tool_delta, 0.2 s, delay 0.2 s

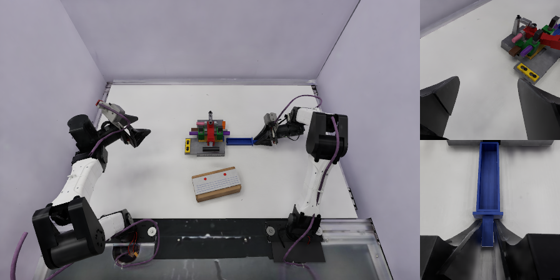R 220 832 493, -94 35 -1, -1 1 100, 14. L -251 646 450, 70 14 70, 71 0 -70, 80. Camera 853, 1 86 51, 100 -1 0

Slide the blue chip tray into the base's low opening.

R509501503500499499486 L500500500500500500501
